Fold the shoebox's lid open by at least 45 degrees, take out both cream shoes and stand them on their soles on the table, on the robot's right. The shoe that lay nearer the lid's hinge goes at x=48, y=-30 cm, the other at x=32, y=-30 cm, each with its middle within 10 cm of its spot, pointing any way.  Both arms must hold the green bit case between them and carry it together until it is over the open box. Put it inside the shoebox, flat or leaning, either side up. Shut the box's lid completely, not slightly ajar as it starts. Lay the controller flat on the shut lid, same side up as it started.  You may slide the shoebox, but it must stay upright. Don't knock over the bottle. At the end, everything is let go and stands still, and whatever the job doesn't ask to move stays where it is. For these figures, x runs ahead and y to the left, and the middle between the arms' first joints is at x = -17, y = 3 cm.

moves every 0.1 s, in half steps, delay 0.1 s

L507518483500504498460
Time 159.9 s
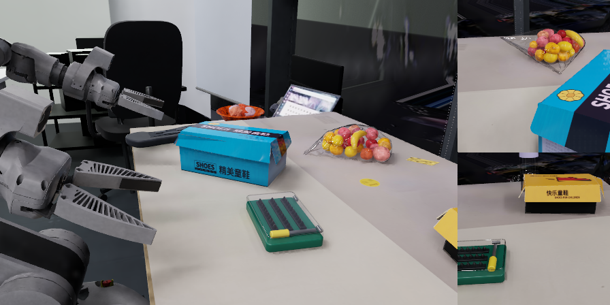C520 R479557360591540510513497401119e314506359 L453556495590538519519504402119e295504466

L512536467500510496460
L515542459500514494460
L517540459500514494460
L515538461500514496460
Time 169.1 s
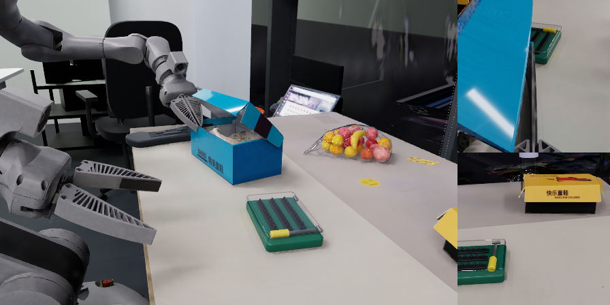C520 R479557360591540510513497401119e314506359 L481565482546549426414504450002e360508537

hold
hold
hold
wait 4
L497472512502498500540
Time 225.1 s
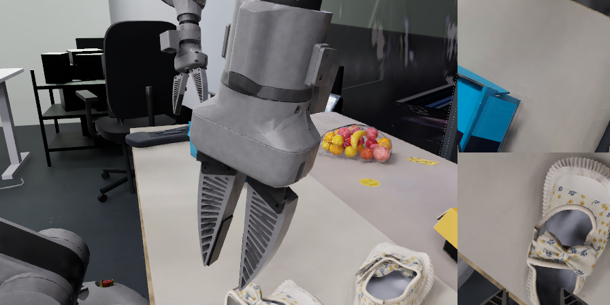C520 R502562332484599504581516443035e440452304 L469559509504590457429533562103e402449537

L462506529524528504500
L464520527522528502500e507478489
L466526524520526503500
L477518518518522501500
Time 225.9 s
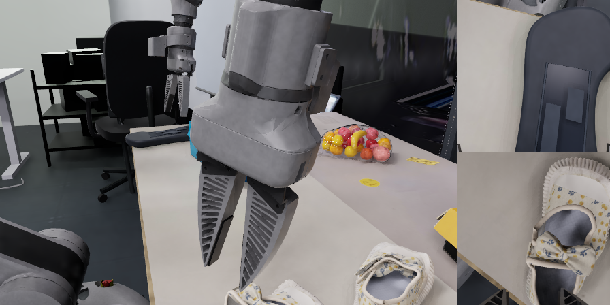C520 R502562332484599504581516443035e440452304 L458566518492598481449512585103e402445536

L488512507506508502500
L490510507504506500500
L490508505504506500500
L492506501504504500500
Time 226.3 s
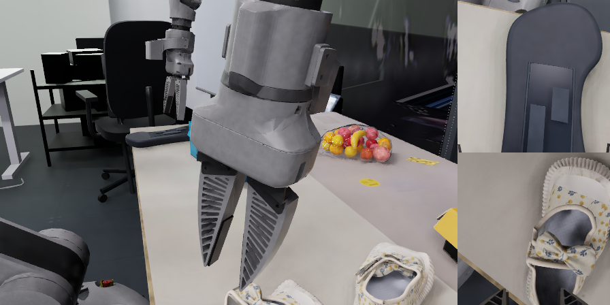C520 R502562332484599504581516443035e440452304 L456569519491599486454508588103e401445536

L492506505504504502500
L492508505504504502500
L492508505504506502500
L494506502
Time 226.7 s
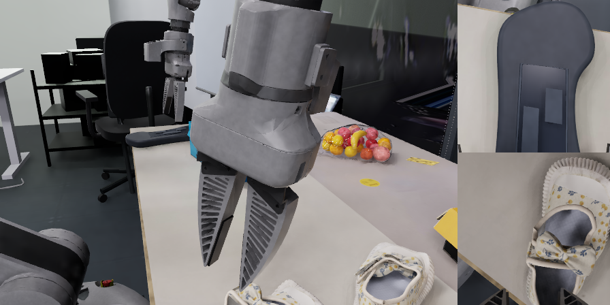C520 R502562332484599504581516443035e440452304 L454570520490599490456505590103e401445536

L496502500
hold
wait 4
R492528499506500496500
R486552495511502491500
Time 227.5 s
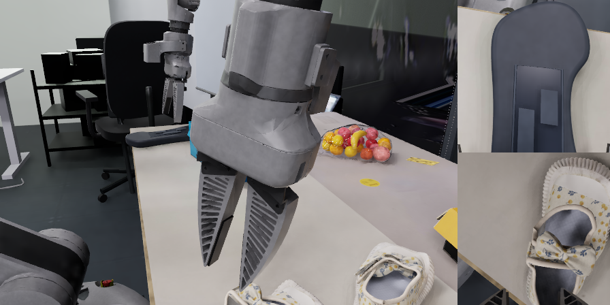C520 R502563332485599505581515443035e438454302 L454570521489599490457504590103e401445536

R480554499514502493500
R490544501508502495500
R498536500e491534491
R496532502e498530494
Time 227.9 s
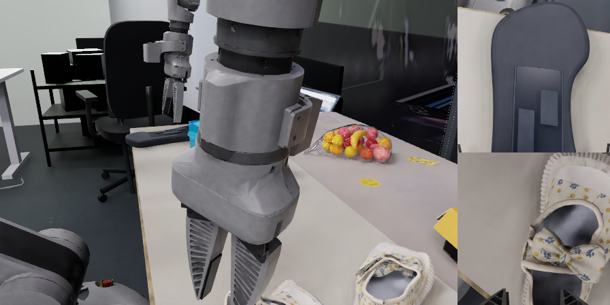C520 R501572332490599511581515443035e433460298 L454570521489599490457504590103e401445536

R488528497
R492522495
R498518496
R500516498
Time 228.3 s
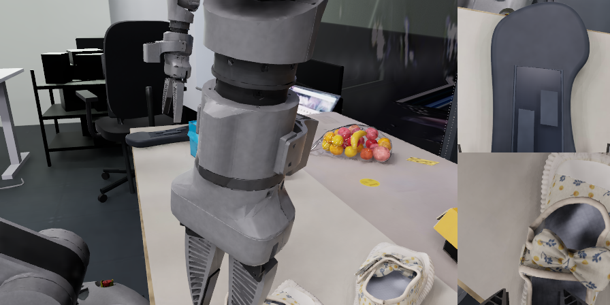C520 R500577331489599511581516443035e434464297 L454570521489599490457504590103e401445536

R500514500
R500512502
R500512502
R500512502
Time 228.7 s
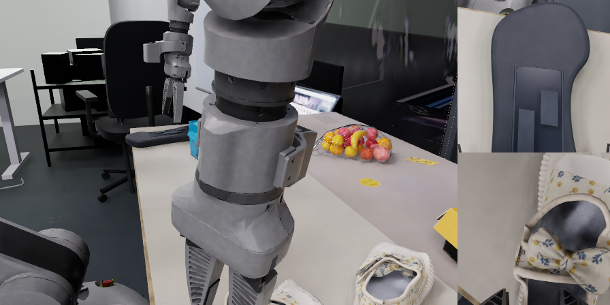C520 R500579331489599511581515443035e434465297 L454570520489599490457504590103e401445536

R500508502
hold
hold
hold
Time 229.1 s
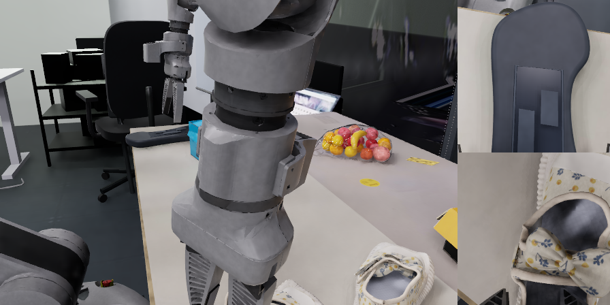C520 R500580331489599511581516443035e434465298 L454570520489599490457504590103e401445536

hold
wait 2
R500500500500500500491
R500500500500500500491
R500500500500500500483
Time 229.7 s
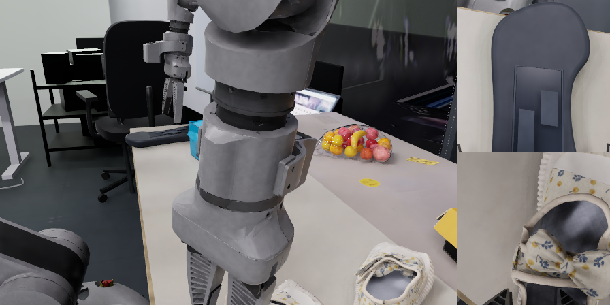C520 R500580331489599511581516443025e434465298 L454570520489599490457504590103e401445536

R500500500500500500484
R500500500500500500487
R500500498500500498492
R500500498500500498494
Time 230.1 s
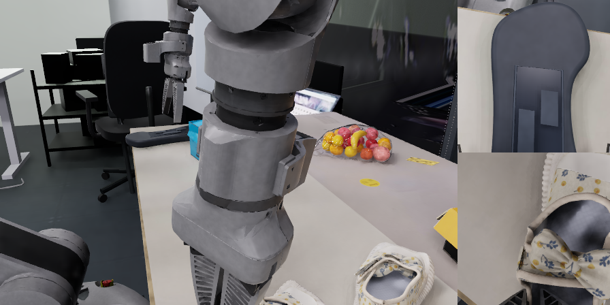C520 R500580332489599511581516443004e434465297 L454570520489599490457504590103e401445536

hold
R500500496
R500500496
R500476496
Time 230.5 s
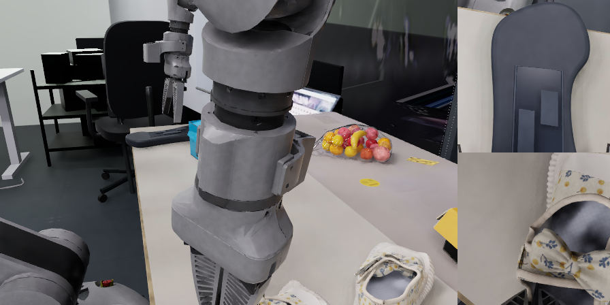C520 R500580332489599511581515443003e433465297 L454570520489599490457504590103e401445536

R498452498
R500462504
R502486504
hold
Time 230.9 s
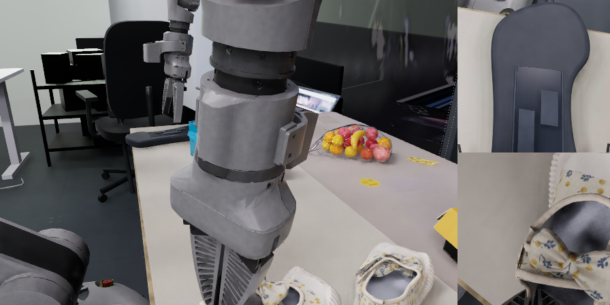C520 R500574331490599511581514443003e434463297 L454570520489599490457504590103e401445536

R496500502
R496500502
R496500502
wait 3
R506500530500494502498
R514500559500490502498
R513502549500492500498
R509506541498494500498
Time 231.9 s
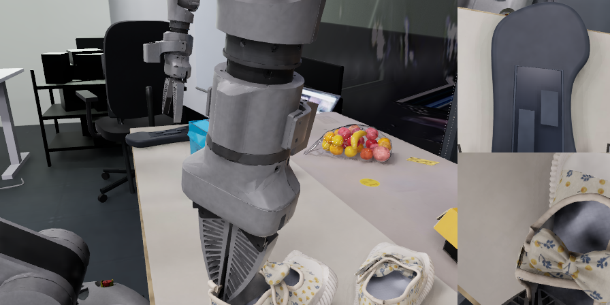C520 R502574339489599511583515447003e438462300 L454570520489599490457504590103e401445536

R511504547500492500498
R507504546500492500498
R508504530
R506508524500496500498
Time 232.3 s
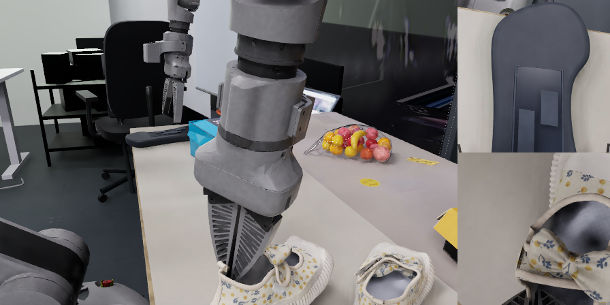C520 R503574347488599510585515450003e442461304 L454570520489599490457504590103e401445536

R505510522
R507510520
R507508516500498500498
R505510510
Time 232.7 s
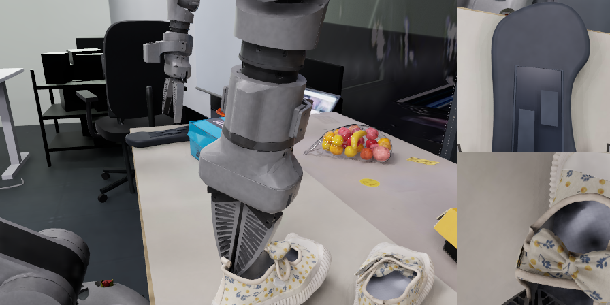C520 R504576350488599509586515451003e445461305 L454570520489599490457504590103e401445536

R505510508
R504510506
R504510506
R507512508
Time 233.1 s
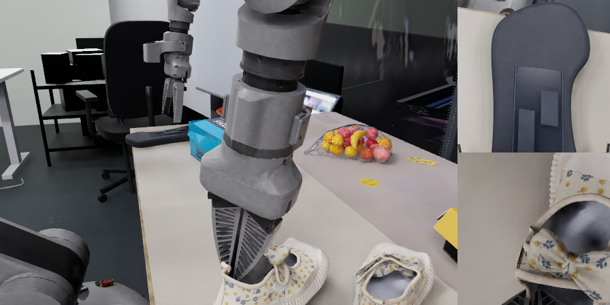C520 R504578350487599509586515452003e446462306 L454570520489599490457504590103e401445536

R507510508
R504504506
R504500506
R504498506
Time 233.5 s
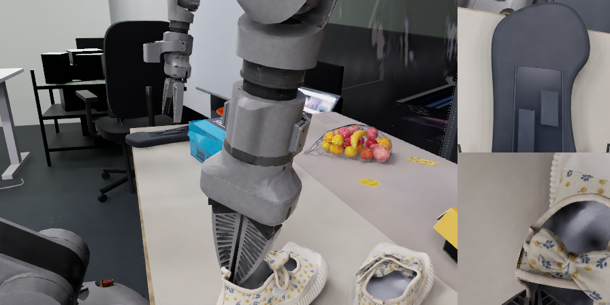C520 R504579351487599509586515452003e446463306 L454570520489599490457504590103e401445536

R506498506
R506498506
R504498506
hold
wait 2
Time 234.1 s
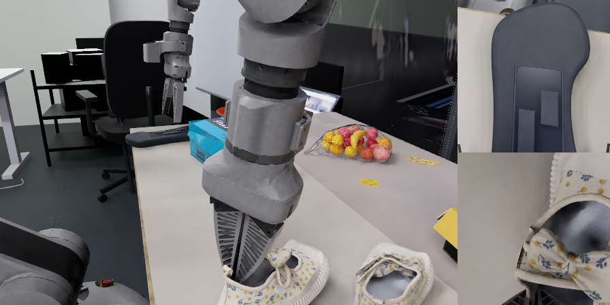C520 R504579351488599510586515452003e446463306 L454570520489599490457504590103e401445536

hold
R500500500500500500522
R500500500500500500522
R500500500500500500515
hold
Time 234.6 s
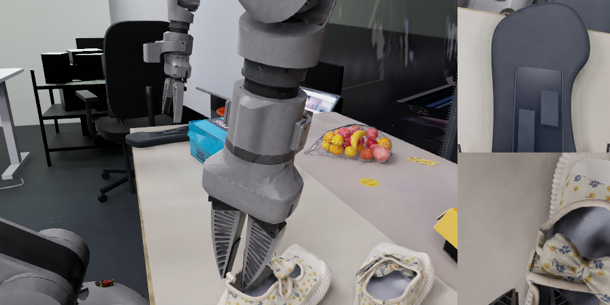C520 R504579351488599510586515452023e446462306 L454570520489599490457504590103e401445536

hold
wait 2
R500470500
R500442500
R491430493
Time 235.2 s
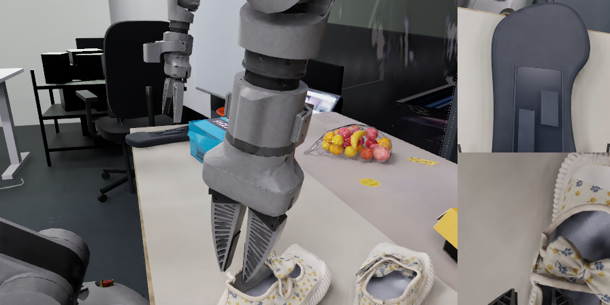C520 R504574352488599511586516452023e445460306 L454570520489599490457504590103e401445536

R483430489
R461436487496498502500
R443442482496498504500
R437452482496498504500
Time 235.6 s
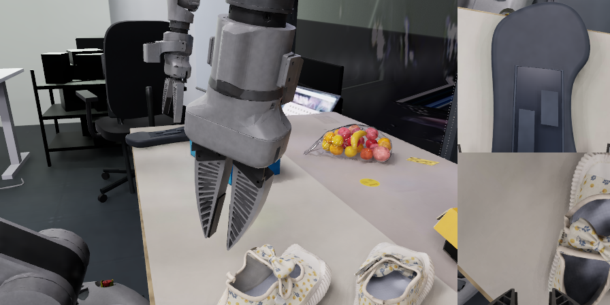C520 R496562350485598509586517453023e440455303 L454570520489599490457504590103e401445536

R441460484
R447466486498498502500
R469476490
R475482492
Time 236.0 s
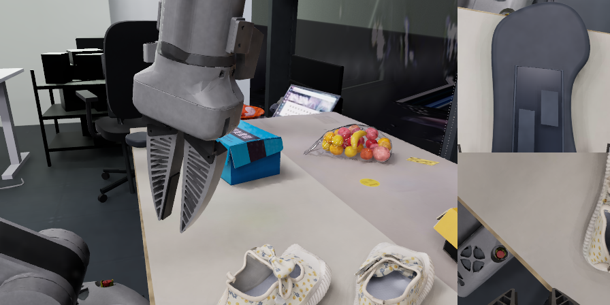C520 R486556348483598508587519454023e433452299 L454570520489599490457504590103e401445536

R471486490496498502500
R473484492e484478497
R477488490e482478497
R486486495
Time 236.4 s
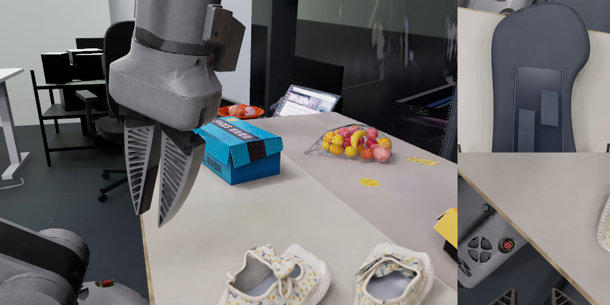C520 R480554346481598506587519454023e430450298 L454570520489599490457504590103e401445536

R488488497
R488492497
R488494495
R489496493498500502500
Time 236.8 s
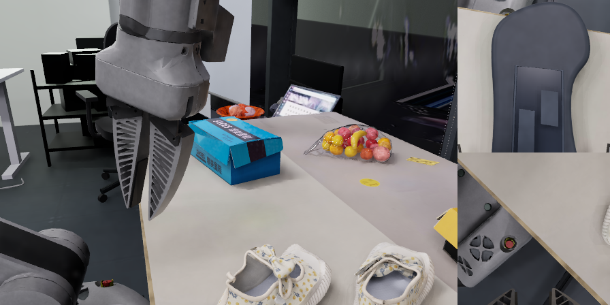C520 R478552347482598507587519455023e427449297 L454570520489599490457504590103e401445536

R489496493e496488502
R489496491
R496494496
hold
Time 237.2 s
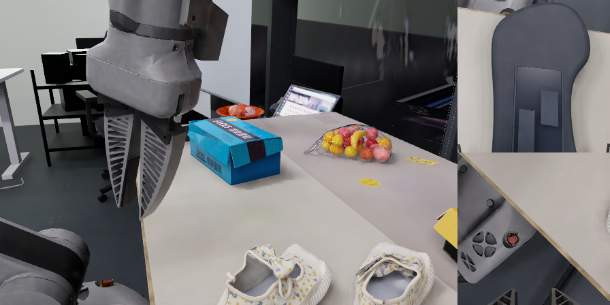C520 R477551346481598506587519454023e426448297 L454570520489599490457504590103e401445536

hold
hold
hold
hold
hold
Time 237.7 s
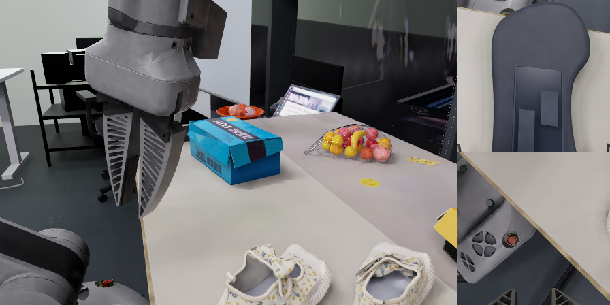C520 R476551346481598506587519454023e426447297 L454570520489599490457504590103e401445536

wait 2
L498524496500500500507
L494544494500502500507
L492548497500502500505
L494528498
L496522500
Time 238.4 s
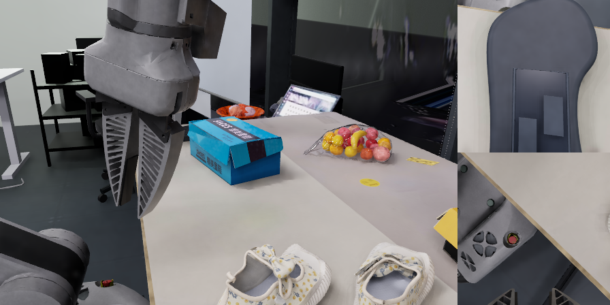C520 R476551346481598506587519454023e426447297 L452577519489599490458505591109e403448536

L500524500
L498524500
L498520500
L500516500
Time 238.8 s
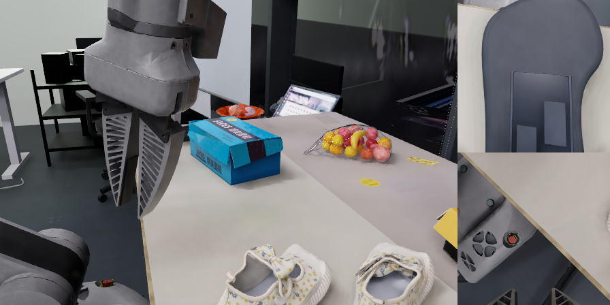C520 R476551346481598506587519454023e426447297 L452581519489599490458505591110e403449537

L502514500
L502512502
L500510502
L502510502
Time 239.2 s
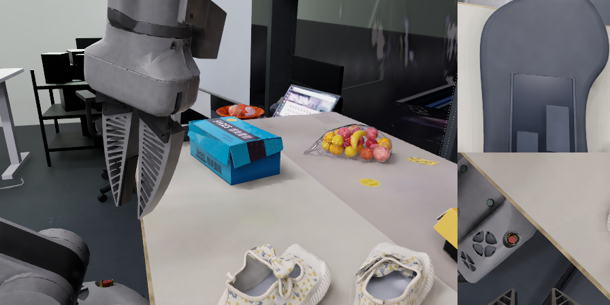C520 R476551346481598506587519454023e426447297 L451584519489599490458505591110e404450537

L502510502
L502508502
L502504502
L504500502
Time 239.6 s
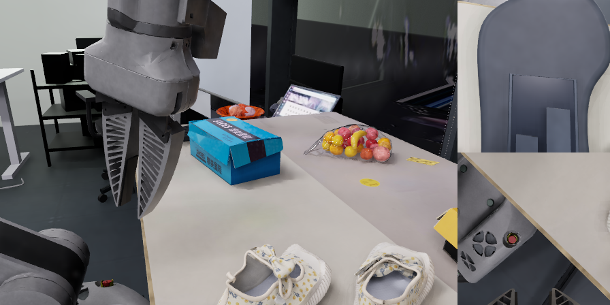C520 R476551346481598506587519454023e426447297 L451585519489599490458505591110e404451537

L504500504
L504500504
L504500504
L504500504
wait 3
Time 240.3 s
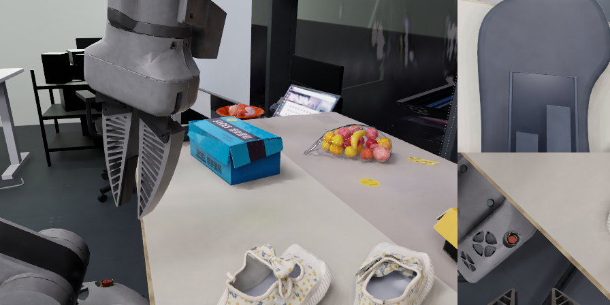C520 R476551346481598506587519454023e426447297 L452585519489599490458505591110e404451537

hold
L500500500500500500492
L500500500500500500492
L500500500500500500484
L500500500500500500484
L500500500500500500484
